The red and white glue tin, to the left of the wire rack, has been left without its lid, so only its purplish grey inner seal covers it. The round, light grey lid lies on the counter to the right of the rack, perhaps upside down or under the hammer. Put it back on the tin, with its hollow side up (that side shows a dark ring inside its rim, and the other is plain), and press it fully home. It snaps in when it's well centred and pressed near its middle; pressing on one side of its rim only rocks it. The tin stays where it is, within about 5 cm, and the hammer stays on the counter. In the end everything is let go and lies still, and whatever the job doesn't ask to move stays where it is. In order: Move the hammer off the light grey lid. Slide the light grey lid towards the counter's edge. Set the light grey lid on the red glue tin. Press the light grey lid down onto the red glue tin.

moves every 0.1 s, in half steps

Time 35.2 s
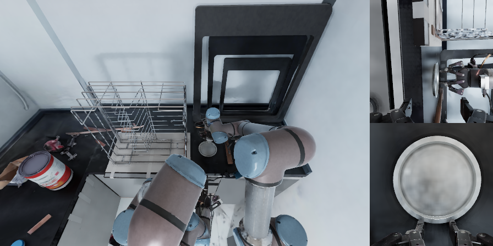C550 R537738404502599510402500517040 L524733334516517597503401517073

R492502458
R492502458496500501500
R492502458
R490502454494500501500
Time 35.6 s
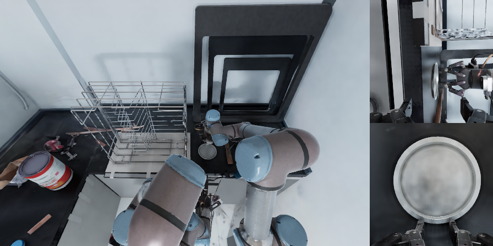C550 R536738399502600509402500517040 L524733334516517597503401517073

R491502452
R491502450
R491502448
R492502458496502499500
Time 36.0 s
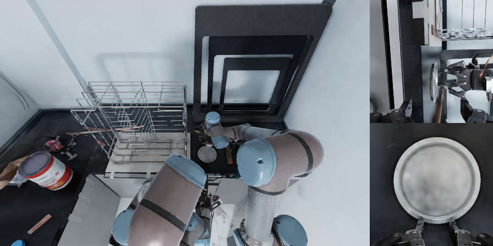C550 R535738393502600507402500517040 L524733334516517597503401517073

R492502458
R492502458496500501500
R492502454
R491502450496500501500
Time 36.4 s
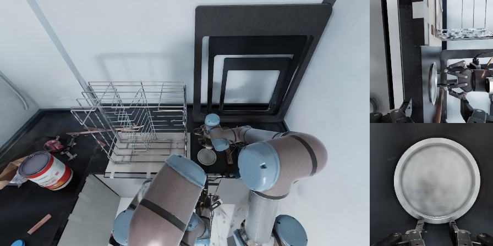C550 R534738389501600506402500518040 L524733334516517597503401517073

R491502448
R491502448496500501500
R492502458
R492502460496500499500
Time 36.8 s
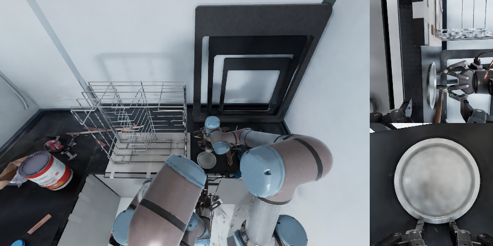C550 R533738383501600505402500518040 L524733334516517597503401517073

R492502460
R494502461496500499500
R494502461
R495502463496500501500
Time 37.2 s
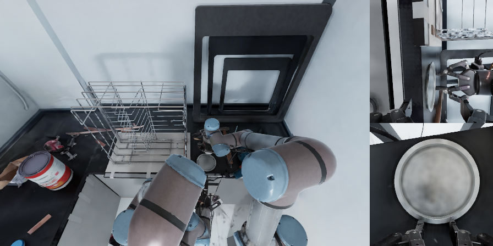C550 R532738379501600504402500518040 L524733334516517597503401517073

R495502465
R495502467
R494502469
R494502473
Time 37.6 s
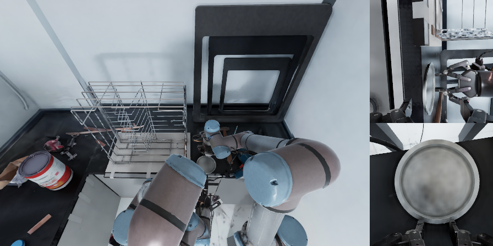C550 R532738375501600503402500517040 L524733334516517597503401517073

R496502475496500499500
R495502477
R497502479
R497502481
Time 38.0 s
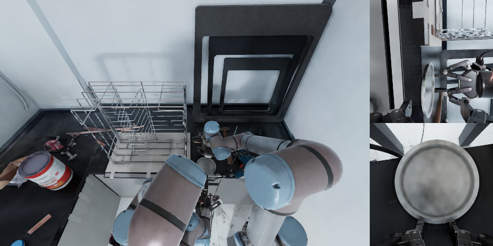C550 R531738372501600502402500517040 L524733334516517597503401517073

R496502483
R496502483
R498502486
R498502486
